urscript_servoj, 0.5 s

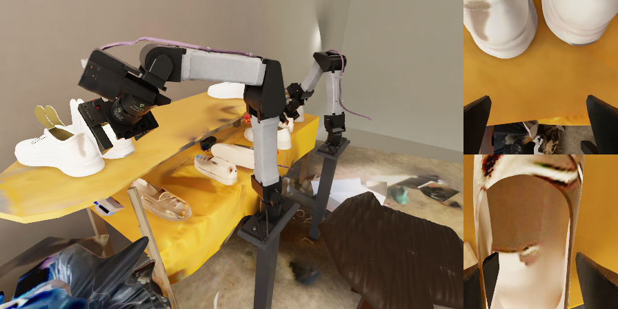R joints -32 107 48 7 -6 -8, 347 -507 44, 58 -23 -78, -37 -93 0, 69. L joints 62 96 105 -65 47 46, 271 591 355, 82 -1 -57, 1 -100 3, 87. Camera -270 870 615, 53 -71 -47, -80 -60 0
servoj([-0.5504, 1.8658, 0.8378, 0.1233, -0.1106, -0.1326]) # right
rq_move(53) # right
servoj([1.0748, 1.6716, 1.8346, -1.1394, 0.8152, 0.7944]) # left
rq_move(0) # left

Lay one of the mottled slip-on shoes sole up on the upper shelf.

servoj([-0.5536, 1.8346, 0.8276, 0.1139, -0.1193, -0.1335]) # right
rq_move(172) # right
servoj([1.0612, 1.6536, 1.8260, -1.1517, 0.8146, 0.7720]) # left
